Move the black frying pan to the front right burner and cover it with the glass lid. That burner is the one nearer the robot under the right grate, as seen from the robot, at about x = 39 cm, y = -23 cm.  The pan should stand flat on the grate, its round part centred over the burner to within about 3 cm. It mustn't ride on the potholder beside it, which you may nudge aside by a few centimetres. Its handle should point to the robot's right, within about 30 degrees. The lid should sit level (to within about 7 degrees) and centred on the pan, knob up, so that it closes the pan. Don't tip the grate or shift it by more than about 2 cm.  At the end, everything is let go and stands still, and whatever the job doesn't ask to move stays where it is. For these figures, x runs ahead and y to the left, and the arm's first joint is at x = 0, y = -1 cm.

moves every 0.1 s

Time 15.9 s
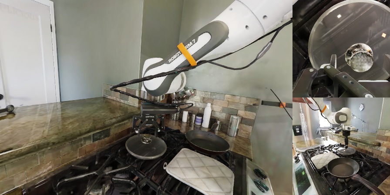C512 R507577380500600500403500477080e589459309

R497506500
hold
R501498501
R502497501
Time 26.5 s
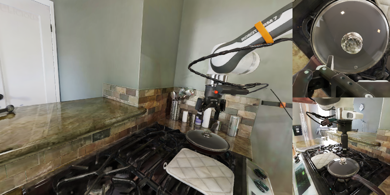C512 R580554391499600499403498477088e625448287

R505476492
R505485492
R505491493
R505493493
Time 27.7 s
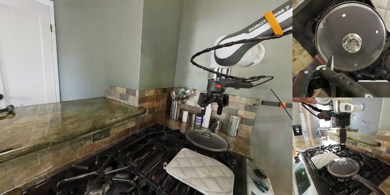C512 R582548389500600499403500477088e627448283

R499503499
R499501501
hold
hold
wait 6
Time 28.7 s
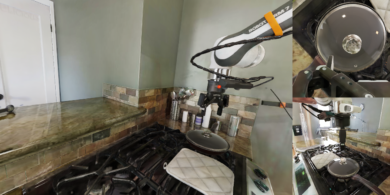C512 R582549389500600499403500477088e627448283

hold
hold
hold
hold
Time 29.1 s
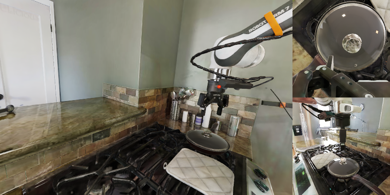C512 R581549389500600499403500477088e627448283

hold
hold
hold
hold
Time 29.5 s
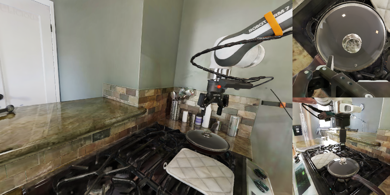C512 R581549389500600499403500477088e627448283

hold
hold
hold
hold
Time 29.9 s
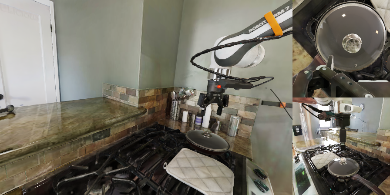C512 R581549389500600499403500477088e627448283

done
